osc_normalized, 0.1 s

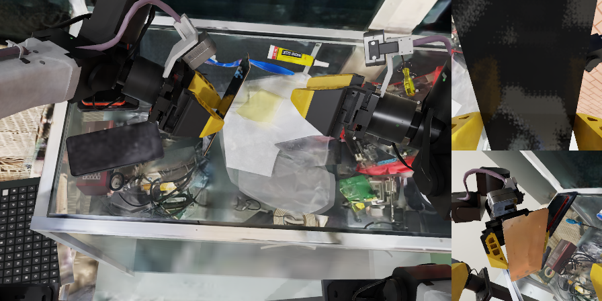R 274 -152 202, 43 88 -18, 57 -42 -71, 94. L 271 -28 137, -26 -91 -32, -78 0 63, 67. Camera 2 1 707, 34 -7 -94, -2 -100 7

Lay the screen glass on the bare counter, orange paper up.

[-0.002, 0.039, -0.030, 0.046, -0.024, 0.023, -1.00, 0.005, -0.038, 0.008, -0.063, 0.018, 0.013, -0.31]
